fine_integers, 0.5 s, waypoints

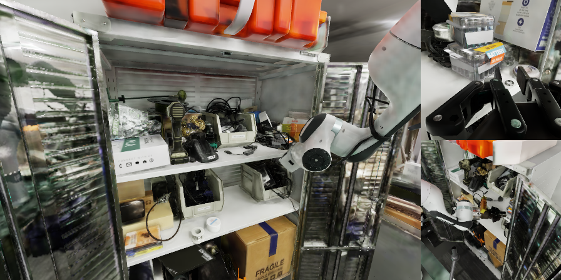R 659 -257 354, 70 -70 -11, -71 -71 1, 27. Camera 162 450 545, 86 -46 -21, -47 -88 0
65938,-25667,35412,18726,-7656,16628,2704

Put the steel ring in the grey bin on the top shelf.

66718,-27534,34399,18820,-7682,16585,2709
